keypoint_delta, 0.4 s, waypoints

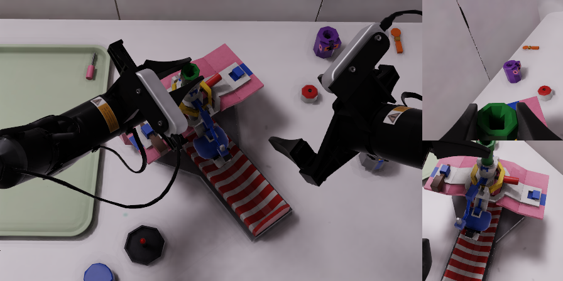R 108 595 319, -56 64 52, 62 -9 78, 98. L -40 649 412, 75 22 62, 55 32 -78, 25. Camera 864, -1 90 43, 100 1 0

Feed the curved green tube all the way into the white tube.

R500500500497501496503500503 L495510507500494501510507486
